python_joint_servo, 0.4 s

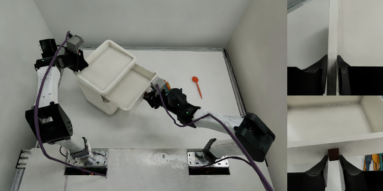R joints 50 75 34 27 -1 0, 265 7 189, 62 74 -26, 77 -64 0, 18. L joints 16 88 81 -37 42 30, 407 321 265, 70 -49 -52, -55 -84 4, 16. Camera -182 37 964, 50 -1 -87, 0 -100 2
right.servo_j([0.868, 1.313, 0.602, 0.476, -0.018, 0.004])
right.gripper.move(0.018)
left.servo_j([0.287, 1.528, 1.412, -0.650, 0.726, 0.527])
left.gripper.move(0.016)

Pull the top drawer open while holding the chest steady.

right.servo_j([0.934, 1.313, 0.604, 0.479, 0.069, 0.029])
right.gripper.move(0.000)
left.servo_j([0.324, 1.494, 1.395, -0.694, 0.744, 0.592])
left.gripper.move(0.000)
